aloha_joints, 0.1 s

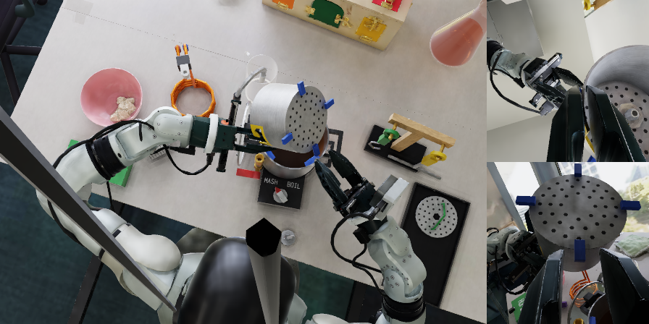R joints -23 -46 -8 -38 92 35 9, 260 -46 281, 48 85 22, 85 -37 -38, 25. L joints -52 88 -34 -26 107 -5 38, 257 47 251, 25 -94 -22, 95 19 27, 5. Camera 87 24 936, 18 7 -98, 38 -92 0
[-0.902, 1.534, -0.592, -0.451, 1.861, -0.086, 0.672, 0.06, -0.395, -0.795, -0.144, -0.664, 1.600, 0.617, 0.159, 0.30]

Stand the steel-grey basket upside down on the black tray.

[-0.903, 1.535, -0.592, -0.451, 1.861, -0.087, 0.671, 0.00, -0.428, -0.787, -0.113, -0.662, 1.606, 0.619, 0.122, 0.30]
